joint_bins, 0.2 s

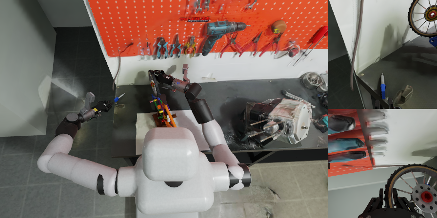R joints 34 9 -21 -85 129 26 -38, 589 62 253, 57 81 -14, -16 -6 -98, 19. L joints -56 64 94 -61 -76 -21 -39, 541 348 36, 67 -63 -40, -69 -73 -1, 20. Camera -117 42 1152, 47 -3 -88, -5 -100 1

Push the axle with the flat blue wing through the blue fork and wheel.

128 128 127 129 128 128 127 0 128 128 128 128 128 128 128 76
